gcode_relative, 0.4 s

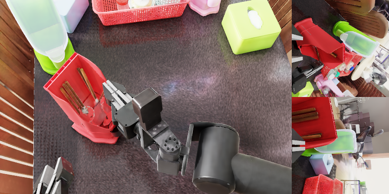R 487 1 226, 96 20 -19, 18 -98 -9, 4. L 345 160 310, 76 -43 -49, -10 -82 56, 29. Camera 179 69 888, 35 -18 -92, -46 -89 0

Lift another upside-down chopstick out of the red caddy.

T1 G91 G1 X2.0 Y1.0 Z23.5 A-0.9 B1.8 C0.0 S0.0
T2 G91 G1 X0.0 Y0.0 Z0.0 A0.0 B0.0 C0.0 S30.4
